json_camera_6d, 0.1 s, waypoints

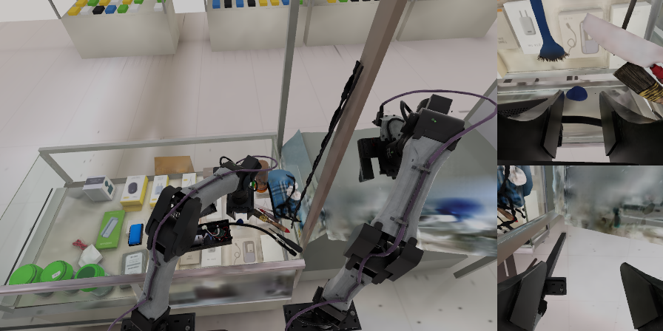R 347 27 693, -4 20 98, 100 -7 5, 87. L -27 182 936, 3 51 86, 100 -1 -3, 42. Camera 861, -2 -63 -77
{"right": {"position": [0.347, 0.027, 0.693], "rotation": [-0.083, -0.976, 0.199, 0.996, -0.074, 0.053], "gripper": 0.087}, "left": {"position": [-0.027, 0.182, 0.936], "rotation": [0.002, -0.863, 0.505, 0.999, -0.015, -0.030], "gripper": 0.042}}

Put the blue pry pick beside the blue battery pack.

{"right": {"position": [0.347, 0.027, 0.693], "rotation": [-0.083, -0.977, 0.199, 0.996, -0.074, 0.053], "gripper": 0.087}, "left": {"position": [-0.031, 0.193, 0.940], "rotation": [-0.004, -0.853, 0.521, 1.000, -0.018, -0.021], "gripper": 0.042}}
